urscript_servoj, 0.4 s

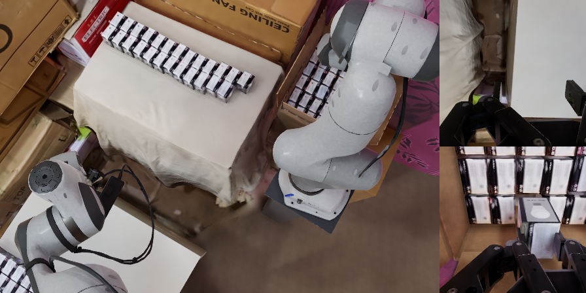R joints -74 20 -10 -151 -4 183 10, 39 -778 15, -3 -23 -97, 100 2 -4, 32. L joints -28 6 2 -128 1 133 -32, 478 67 176, -1 3 -100, -8 100 4, 73. Camera 124 -16 1362, 11 -18 -98, -86 -51 0
servoj([-1.2906, 0.3470, -0.1711, -2.6318, -0.0641, 3.1911, 0.1736]) # right
rq_move(161) # right
servoj([-0.4963, 0.1133, 0.0298, -2.2315, 0.0238, 2.3223, -0.5532]) # left
rq_move(44) # left

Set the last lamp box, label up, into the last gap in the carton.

servoj([-1.3029, 0.4017, -0.1610, -2.6065, -0.0620, 3.2290, 0.1724]) # right
rq_move(160) # right
rq_move(47) # left
